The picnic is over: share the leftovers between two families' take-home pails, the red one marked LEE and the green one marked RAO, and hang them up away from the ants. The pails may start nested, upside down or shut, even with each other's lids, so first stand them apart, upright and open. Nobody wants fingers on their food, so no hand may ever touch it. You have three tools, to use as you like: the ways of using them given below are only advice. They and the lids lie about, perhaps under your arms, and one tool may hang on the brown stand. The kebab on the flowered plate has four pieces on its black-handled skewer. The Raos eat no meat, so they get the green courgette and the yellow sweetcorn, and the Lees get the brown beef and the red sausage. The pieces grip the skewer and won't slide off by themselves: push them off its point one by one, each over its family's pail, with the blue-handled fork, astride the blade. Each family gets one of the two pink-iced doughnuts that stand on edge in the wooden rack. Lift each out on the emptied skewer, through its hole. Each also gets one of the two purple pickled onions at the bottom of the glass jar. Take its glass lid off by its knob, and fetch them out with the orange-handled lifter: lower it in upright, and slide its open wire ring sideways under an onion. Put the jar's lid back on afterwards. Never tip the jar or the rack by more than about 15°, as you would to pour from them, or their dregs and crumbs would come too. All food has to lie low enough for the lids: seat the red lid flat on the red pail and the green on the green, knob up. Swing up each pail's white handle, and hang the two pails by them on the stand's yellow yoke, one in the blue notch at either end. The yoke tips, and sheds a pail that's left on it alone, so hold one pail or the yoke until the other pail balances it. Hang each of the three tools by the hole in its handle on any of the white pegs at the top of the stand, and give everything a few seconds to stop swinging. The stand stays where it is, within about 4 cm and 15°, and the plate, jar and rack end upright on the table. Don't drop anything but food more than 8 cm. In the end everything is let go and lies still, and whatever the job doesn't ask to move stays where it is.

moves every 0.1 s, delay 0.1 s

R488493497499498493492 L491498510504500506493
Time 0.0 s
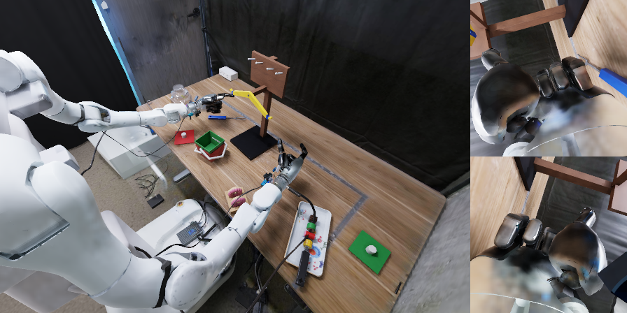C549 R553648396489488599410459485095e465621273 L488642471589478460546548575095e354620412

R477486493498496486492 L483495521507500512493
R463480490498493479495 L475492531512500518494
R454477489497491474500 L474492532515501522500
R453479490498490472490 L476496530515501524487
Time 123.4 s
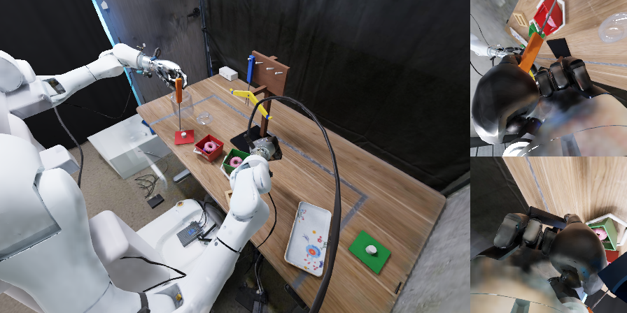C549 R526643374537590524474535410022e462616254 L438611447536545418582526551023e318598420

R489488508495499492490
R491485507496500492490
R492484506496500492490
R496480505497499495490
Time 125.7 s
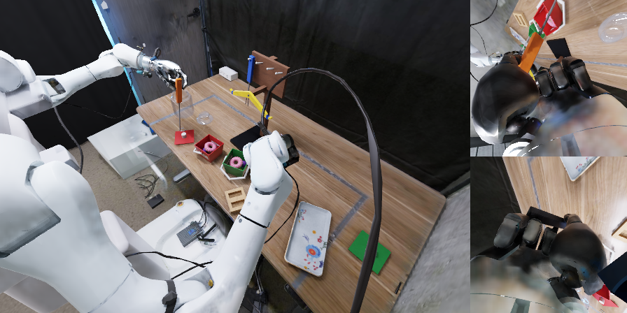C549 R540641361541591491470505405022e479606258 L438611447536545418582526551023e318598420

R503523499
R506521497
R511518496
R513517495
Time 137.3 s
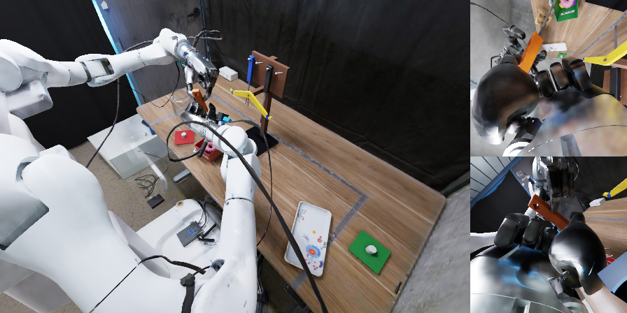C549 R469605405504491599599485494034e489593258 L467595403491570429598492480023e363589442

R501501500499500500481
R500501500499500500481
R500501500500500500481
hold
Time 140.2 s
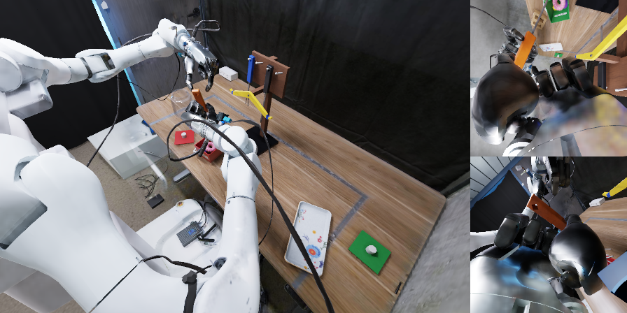C549 R469605406504491600599485494023e490592258 L468593414493574433598493483047e363584444

Re505490499 L490541549515488503506e474487504
R503499511499504501490 L488547546515488504508
R506497523498509503490 L488548544515488504507
R509493539497514505490 L488546544516488503512
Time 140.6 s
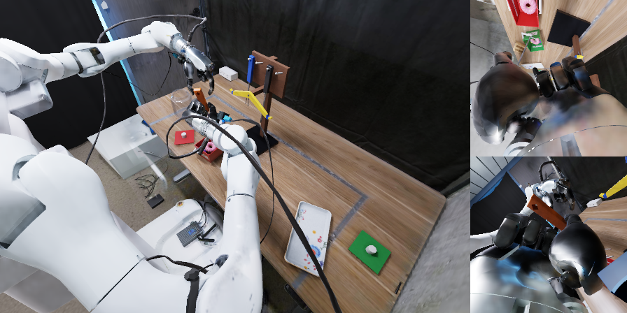C549 R471605409509493599599486490023e491592260 L464610435500587451600501500057e355580445

R512492549496518506490 L488545543515488503509
R512490553496519506490 L488546543515488504512
R511491553495519506490 L489546543515489504509
R511491554495519506490 L489545542515489503512
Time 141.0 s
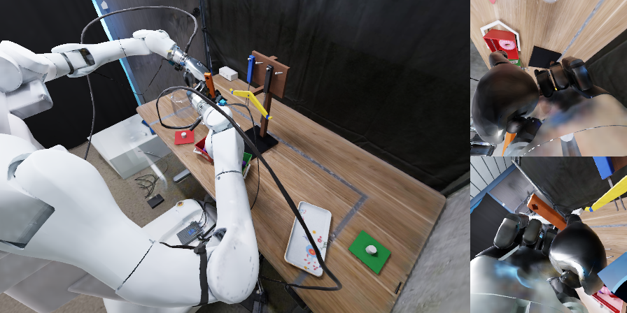C549 R478603429536501593593494464023e492598275 L460630455502596474598503519073e346580443

R512491554495519505490 L489546542515488503509
R514492555495519505490 L488547542515488504500
R514492555495519505490 L489547541515489504500
R523494547495520505490 L491539533512491503500
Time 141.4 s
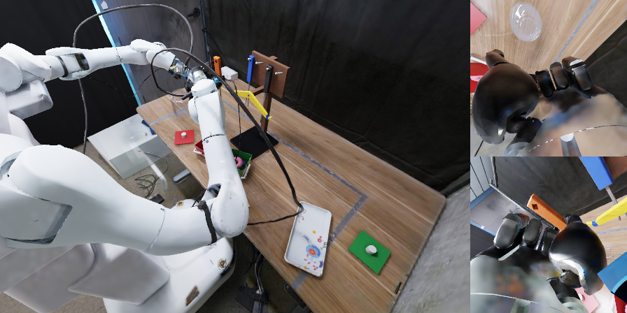C549 R484599451561512579579499439023e489602302 L455648475500600498593501536082e340582441

R532495540495520505490 L492532523509492502500e498515493
R541498508496513503490e504485517 L497518509504496501500e500512495
R544499479499506500490e521489480 L500506500
R546501467500503498490 L501498501
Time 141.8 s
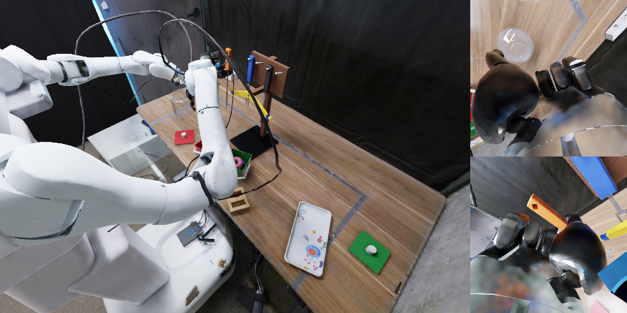C549 R499599458575521562564500423023e485599317 L453659483497600508590499544082e339586439

R534500468
R525500472
R523500474
R518500479
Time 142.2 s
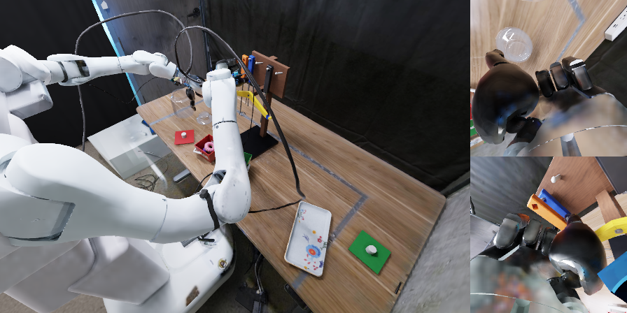C549 R509600448575521562564500423023e491599305 L453659483497600508590499544082e339586439

R515499483
R511498488
R508498492
R503498496
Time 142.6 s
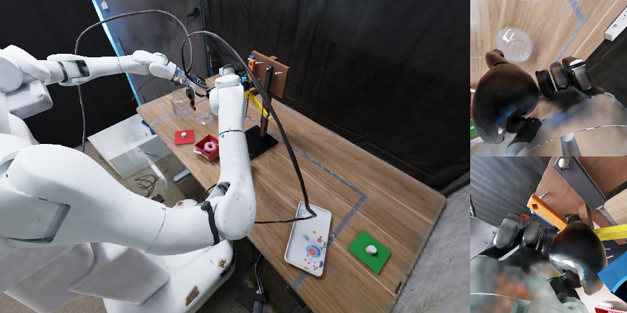C549 R515600441576521562563500423023e493598298 L453659483497600508590499544082e339586439

R501499499
hold
hold
hold
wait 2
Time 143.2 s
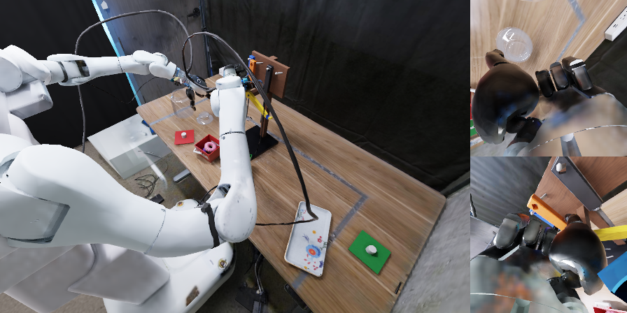C549 R515601440576521562563500423023e493598297 L453659483497600508590499544082e339586439

hold
hold
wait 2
R503500502
R506500503
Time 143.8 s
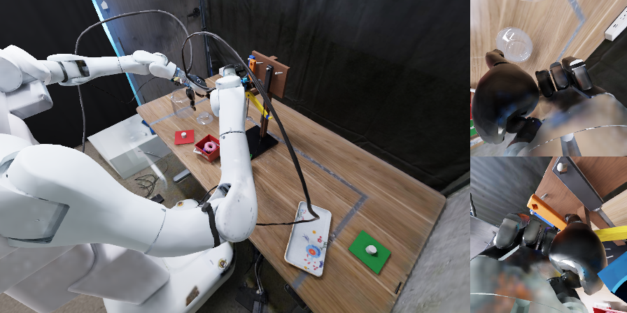C549 R515600441576520562564500423023e493598297 L453659483497600508590499544082e339586439

R506501502
R505501503
R505501504
R506501505
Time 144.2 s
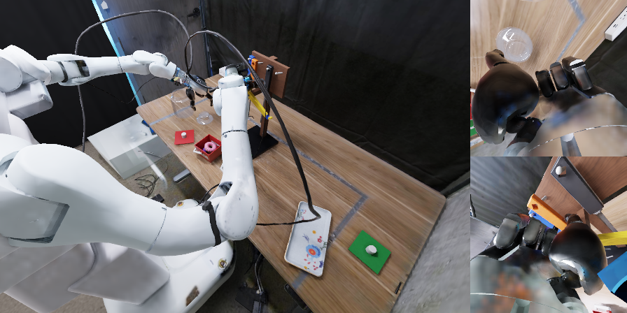C549 R517600442576520562564500423023e494597297 L453659483497600508590499544082e339586439

R506501505
R504500503
R502500501
hold
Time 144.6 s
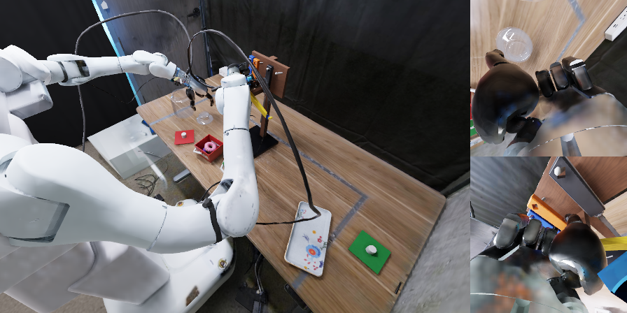C549 R519601443576520562564500423023e494596299 L453659483497600508590499544082e339586439

hold
R503500502
R506500504
R505500503
R505501503
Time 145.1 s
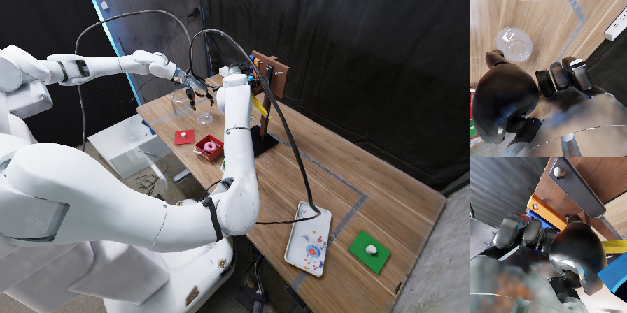C549 R520601444575520562564500423023e494596299 L453659483497600508590499544082e339586439

R506501504
R506501504
R503500502
hold
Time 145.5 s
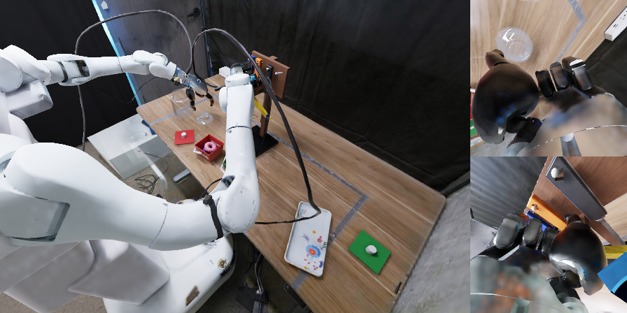C549 R521601445575520562564500423023e494596300 L453659483497600508590499544082e339586439

hold
hold
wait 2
L500513500
L499522501
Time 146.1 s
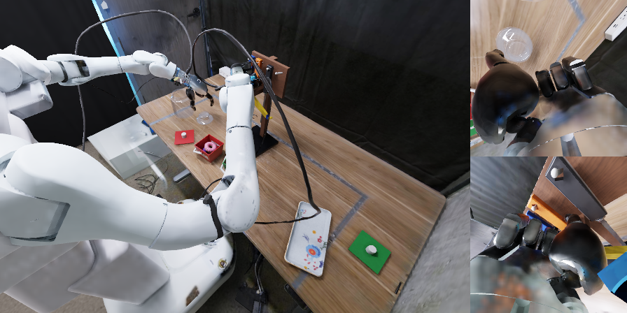C549 R522601445576520562564500423023e494596300 L453659483497600508590499544082e340587439

L498520500
L497518500
L499516500
L498516500
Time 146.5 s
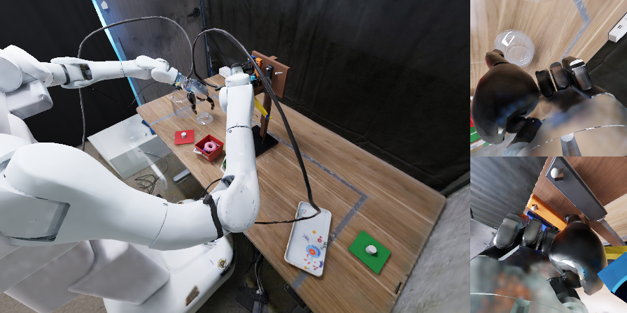C549 R522601445576520562564500423023e494596300 L453666484497600508590499544082e341589438

L498514500
L498511500
L499509500
L499509500
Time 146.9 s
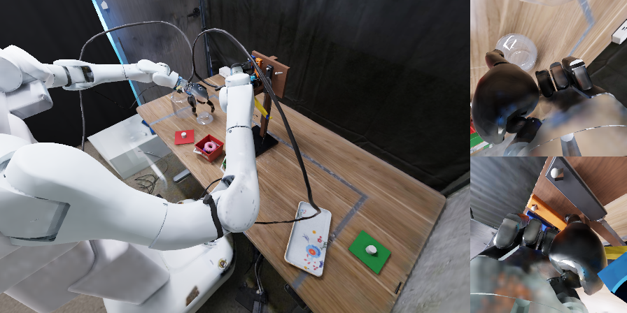C549 R522601445576520562564500423023e494596300 L453670484497600508590499544082e342591438

L498509500
L499509500
L499506500
L499503500500500501460
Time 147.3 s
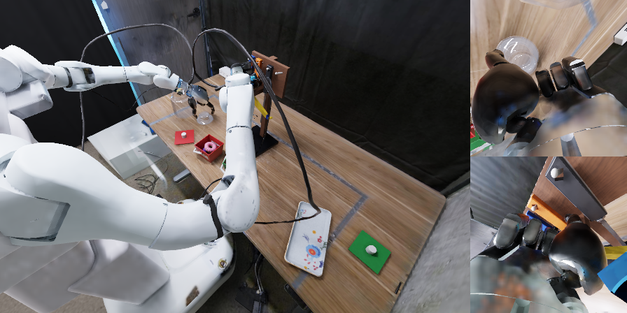C549 R522601445576520562564500423023e494596300 L452673484497600508590499544082e343592437

L500501500500500501460
L500501500500500500460
L499501500500500500460
L499501500500500500460
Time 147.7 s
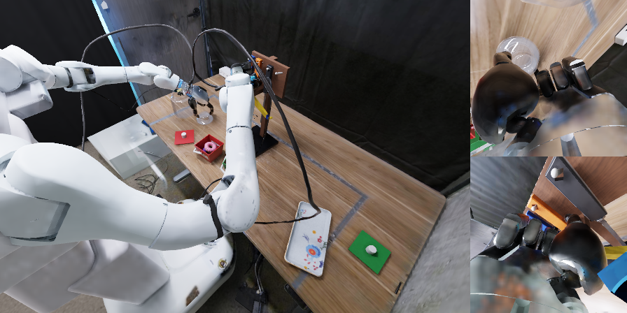C549 R522601445576520562564500423023e494596300 L453674484496600508590500544058e343592437

L499501500500500500460
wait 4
L499493500
L499486500
R501500500500501499514 L500469502
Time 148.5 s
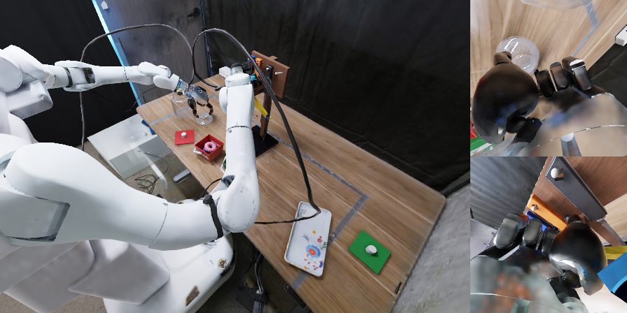C549 R522601445576520562564500423023e494596300 L452673483496600508590500544058e342591438

L501456503
R500500500500500500513 L496446508
R498501500500499500505 L491441510
R490498493 L486440514
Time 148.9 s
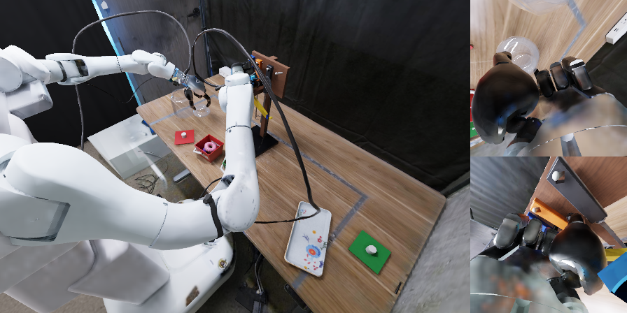C549 R522601445576519562563500422032e494596300 L449657484495600507590501544058e338584439

R482496486 L484441515
R471492479 L479446517
R467490475 L476448519e489483499
R462487469500500501500 L469455523e489487497
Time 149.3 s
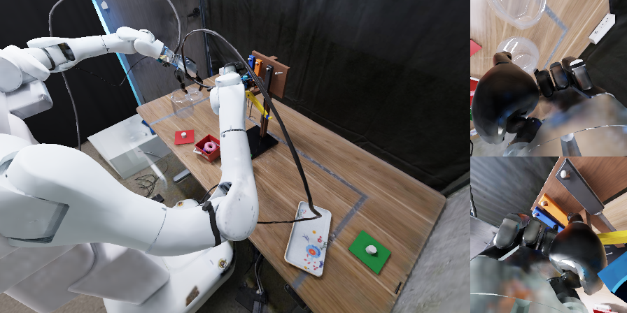C549 R514598439576519562563499422032e493598296 L441636490496600507590501544058e332572441

R459486464 L464460527
R480493458503505505500 L459484531
R504501453505511509500 L458506530
R525511454505514511500e485515458 L469526519e500518497
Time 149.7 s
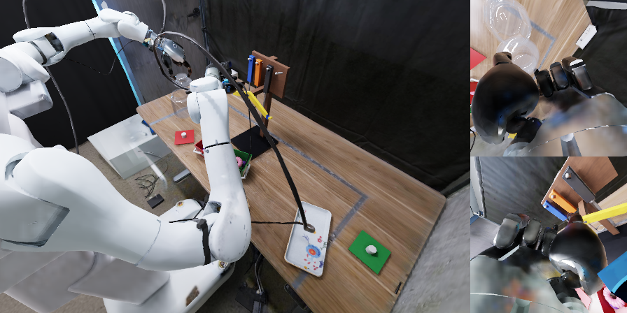C549 R503593424578522558559505419032e489603288 L426625500497600508590499543058e328567439

R531513458506514512500e486509458 L482531511e505529497
R540518456506516513505 L497515503
R541522452506517514505 L501499503
R545525449507518514505 L504494502
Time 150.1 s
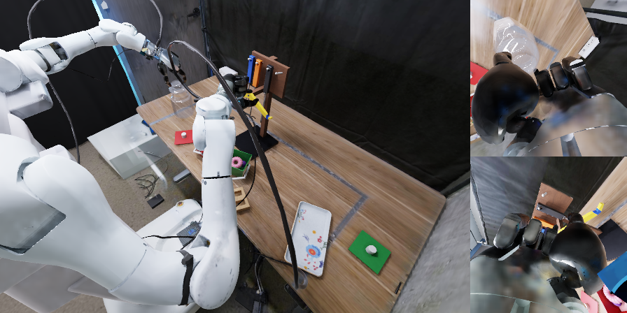C549 R517598406584531543538521410035e482609272 L418636504495600508590501544058e328574438

R545525449507518515500 L503496501e506515499
R545528448507518516500 L503496501e507519498
R546528449507518515500e475506473 L502495501
R546529448507518515500e478504477 L500497502
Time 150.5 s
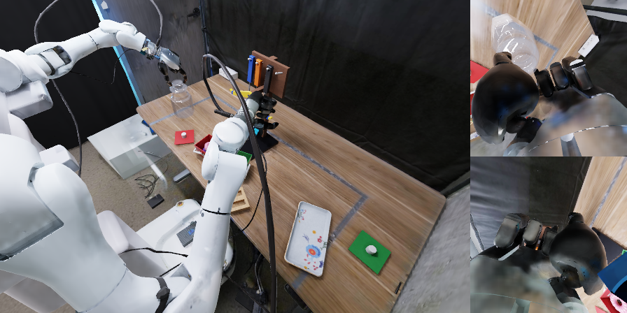C549 R534607387585546526509537407038e470614260 L419635504496600508590500544058e329577438

R545530449506518515500
R545531449506518515505 L499502499e506514499
R545530450507518514505 Le507515499
R545531449507518514505 L501498501
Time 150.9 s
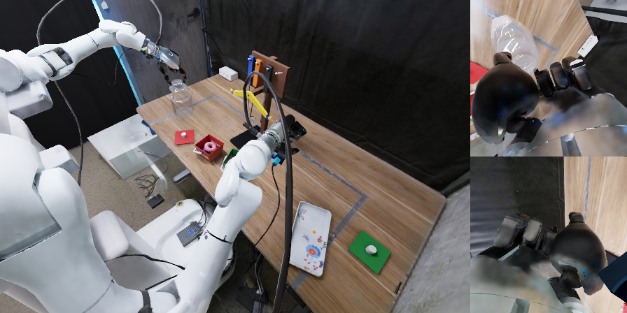C549 R553618367579561511478544413041e462617254 L419635504496600508590500544058e330579438

R543532450507518515500 L500499501
R543532450507518515500 L499501500
R543532451507517514500e503499501 L499502500
R544532451507517514500e508497502
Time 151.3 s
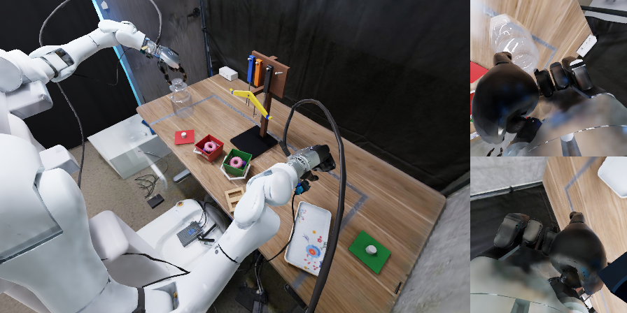C549 R570631347565576500448545427044e459619256 L419634504496600508590500544058e330580438

R544533451506518514500
R543533452506518514500 Le504507499
R542533454507517514500 Le504508499
R543535454507516513500
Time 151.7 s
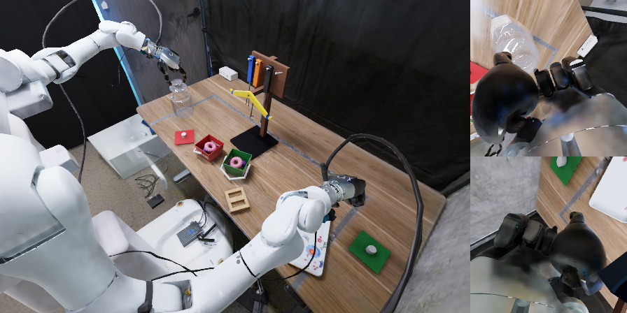C549 R589646325546589494422537450044e465618260 L419635504496600508590500544058e331582437

R542536454507517513500
R538535458507516513500
R535531462506514511500e529482510
R525522472504510508500e523483505
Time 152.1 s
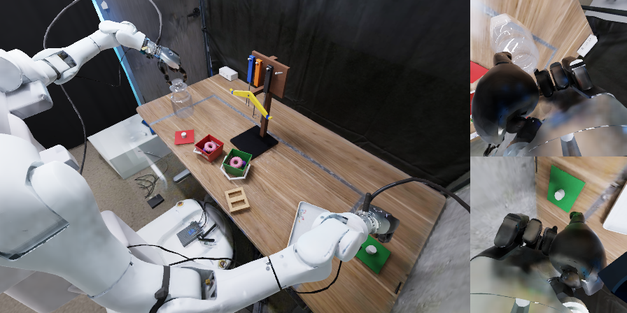C549 R603658310530595494409527469044e473615265 L419634504496600508590500544058e332582437

R515517482502506506500
R508512493502503504500
R506508494501502502500
R502504498
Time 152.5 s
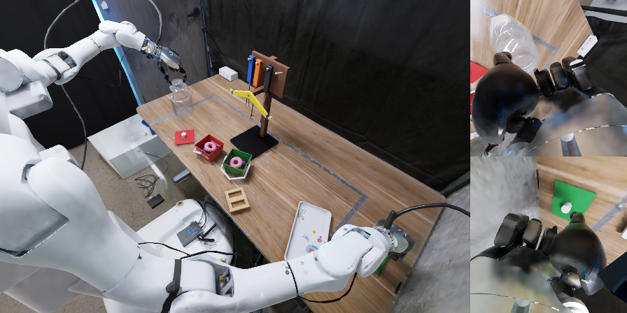C549 R609664303523597495405522479044e479610267 L419635504496600508590500544058e332583437

R500503500
R499502501
R499502501
R499502501
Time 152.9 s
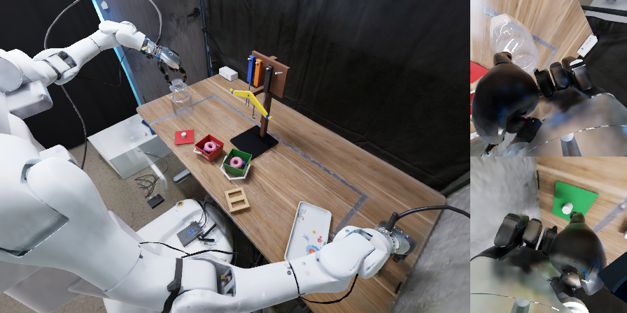C549 R610664302523597496405521479044e480610267 L419635504496600508590500544058e332583437

R499502500
hold
hold
hold
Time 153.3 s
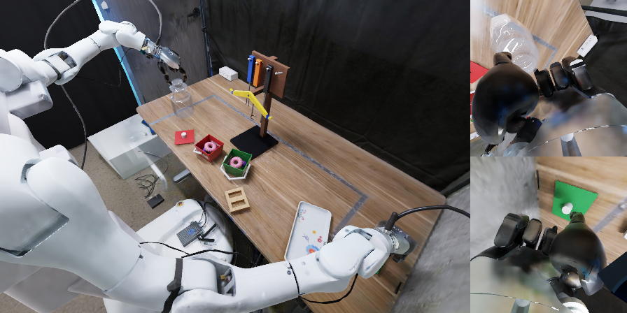C549 R610664302523597496405521479044e480610267 L419635504496600508590500544058e332583437

hold
hold
hold
hold
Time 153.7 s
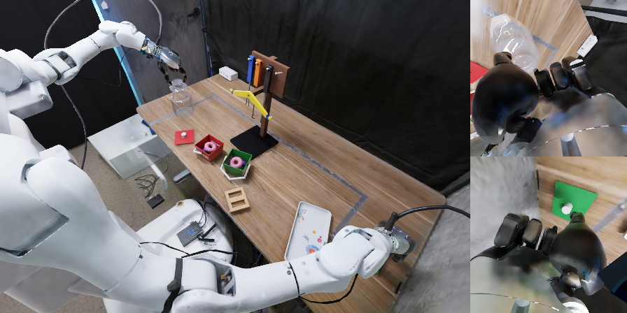C549 R610665302523597495405521479044e480610267 L419635504496600508590500544058e332583437

hold
hold
hold
hold
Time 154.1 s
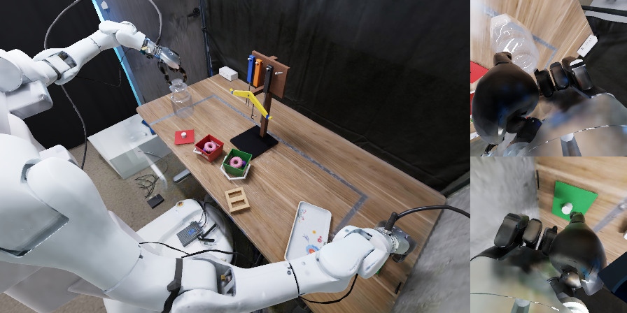C549 R610665302523597495405521479044e480610267 L419635504496600508590500544058e332583437

hold
hold
hold
hold
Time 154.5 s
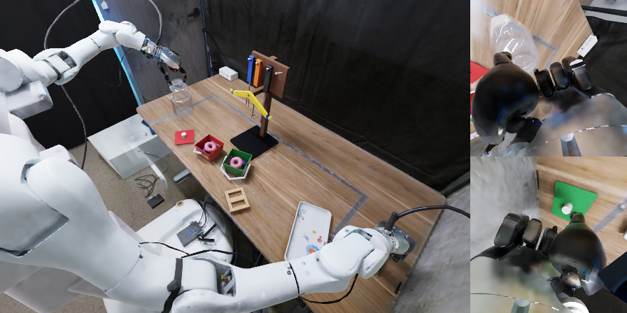C549 R610665302523597495405521479044e480610267 L419635504496600508590500544058e332583437

hold
hold
hold
hold
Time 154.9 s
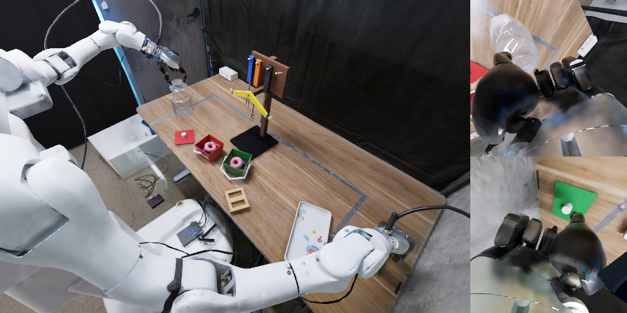C549 R610665302523597495405521479044e480610267 L419635504496600508590500544058e332583437

hold
hold
hold
hold
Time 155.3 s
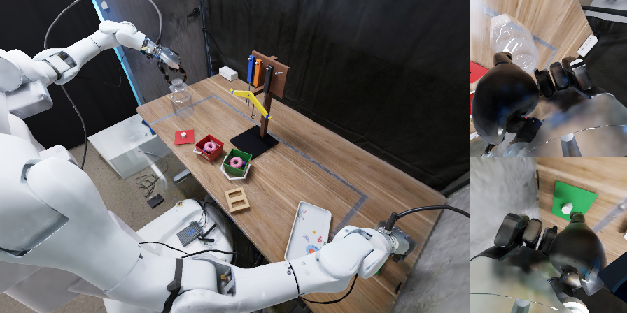C549 R610665302523597495405521479044e480610267 L419635504496600508590500544058e332582438

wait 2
L500504500495500502490
L500508500489500504490
L500510501490500504490
L500511501494500503490
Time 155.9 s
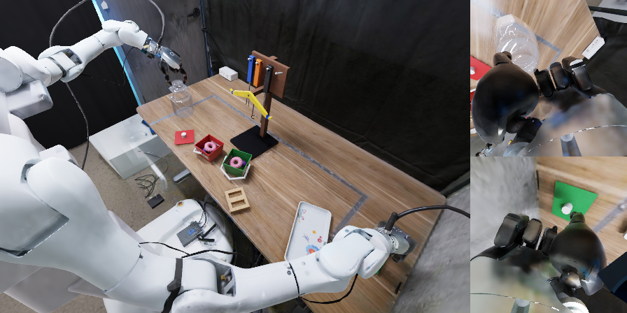C549 R610665302523597495405521479044e480610267 L419637504492600498590508544058e338581440

L500509500497500502490
L500509500
L500505500
hold
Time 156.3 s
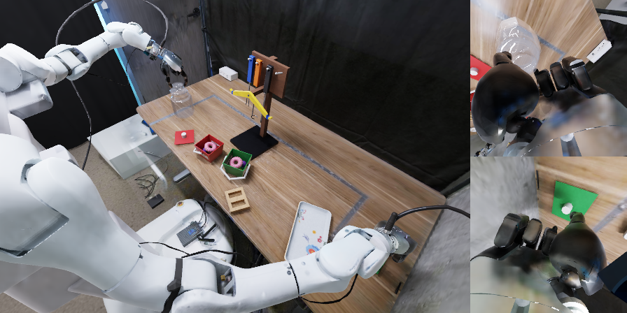C549 R610665302523597495405521479044e480610267 L419640505490599495589511544058e342581442

L502500501
L503501503
L503501505
L503500504e504493504
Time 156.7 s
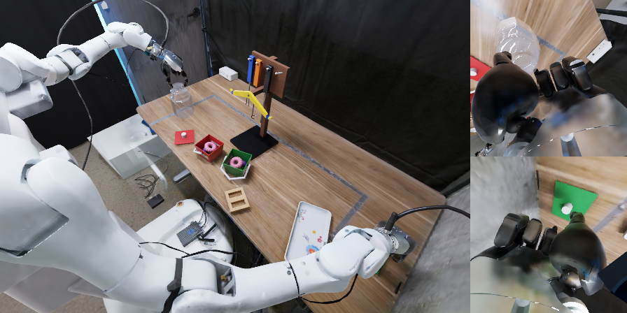C549 R610665302523597495405521479044e480610267 L419640506490599495589511543058e343581442

L502502501503500497490e486497497
L498506499507500497490
L496509495507500498490
L498506494505501498490
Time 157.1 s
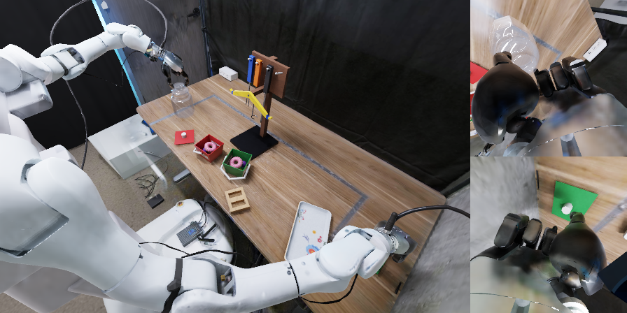C549 R610665302523597495405521479044e480610267 L420642506494600502589504544058e337580440

L499504495505501498490
L499504497505500498490
L499503497
L498502498e499505498
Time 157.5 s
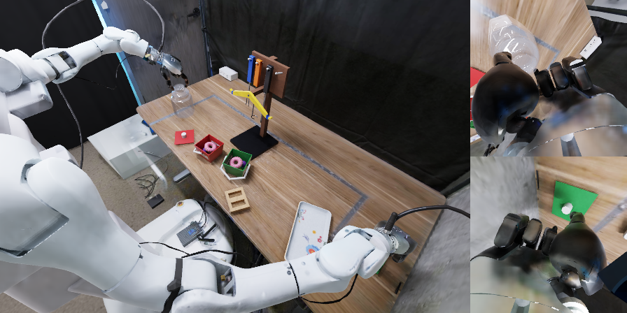C549 R610665302523597495405521479044e480610267 L420643505497600508590499544058e332582438

L499502499e502504499
L499502499
L499502499
L499502499
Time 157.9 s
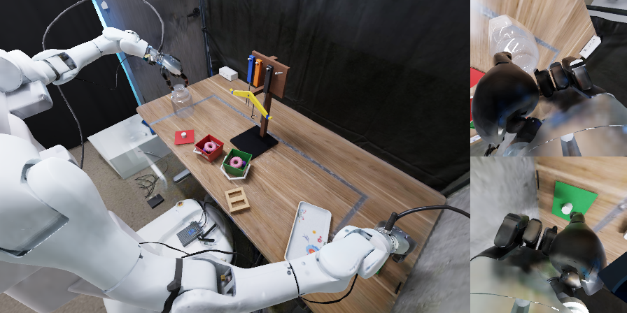C549 R610665302523597495405521479044e480609267 L420643505498600508590499544058e331583437

L499502499
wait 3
R502512500
R504522499
R502519499
R502514500
R503512501
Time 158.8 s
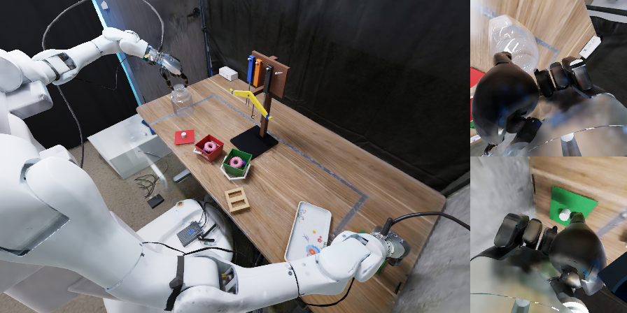C549 R611671301523597495405521479044e481609269 L420643505498600508590499544058e331583437

R502514500
R502511501
R502507501
R502506501
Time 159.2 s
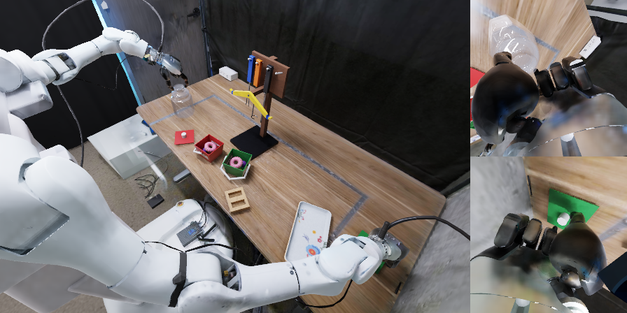C549 R611676301523597495405521479044e483608270 L420643505498600508590499544058e331583437

R502506501
R502507501
R503506501
R502504501
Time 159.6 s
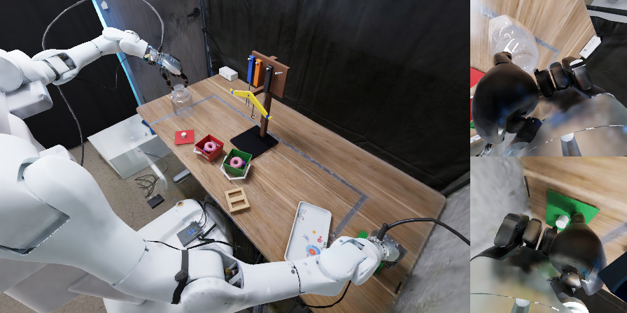C549 R612679301523597495405521479044e484607271 L420643505498600508590499544058e331583437

R500502501500500501460
R499502500500500501460
R500501500500500501481
R500500501500500500481
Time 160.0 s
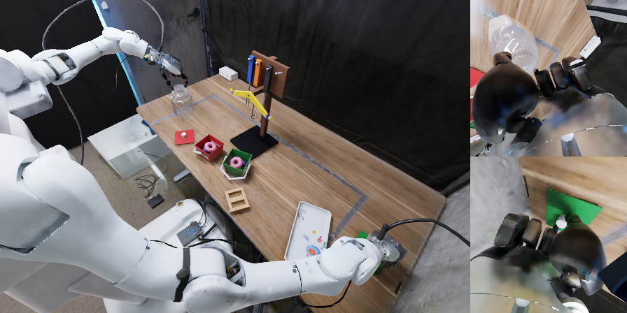C549 R613680301522597496405521479023e484607272 L420643505498600508590499544058e331583437

R500500501500500500481
hold
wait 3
R500493500 L500499500500500500514
R500485500 L500499500500500500507
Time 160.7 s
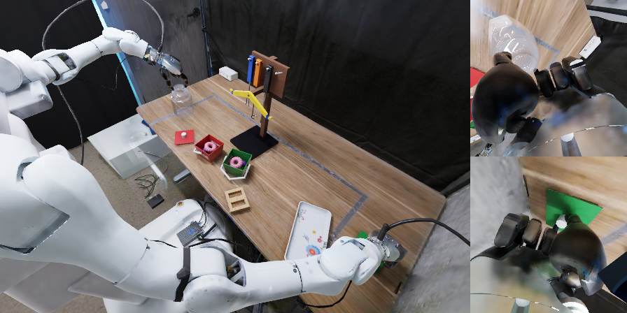C549 R612679301522598495404520479023e484607271 L420643505498600508590499544058e331583437

R501472500 L500498500500500500514
R501463500 L501496501500500500510
R484470514501498499490 L503478499500501499512
R465482530501496499490 L504462497500502499509
